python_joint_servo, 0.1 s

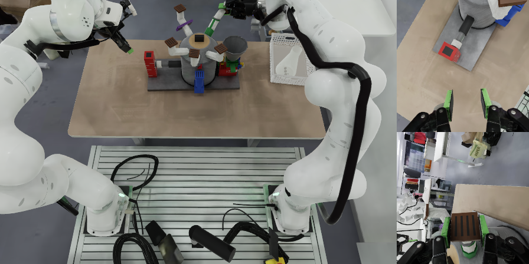R joints -3 26 20 -87 70 134 -30, 757 -101 274, 36 85 -39, 21 -48 -85, 39. L joints -27 -22 16 -123 -8 119 50, 504 287 302, 23 -28 -93, -83 -55 -3, 41. Camera -192 25 1009, 43 -2 -91, 0 -100 2
right.servo_j([-0.049, 0.461, 0.344, -1.522, 1.215, 2.343, -0.519])
right.gripper.move(0.039)
left.servo_j([-0.466, -0.382, 0.273, -2.146, -0.142, 2.071, 0.870])
left.gripper.move(0.041)

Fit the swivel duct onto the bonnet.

right.servo_j([-0.001, 0.401, 0.324, -1.587, 1.184, 2.469, -0.420])
right.gripper.move(0.000)
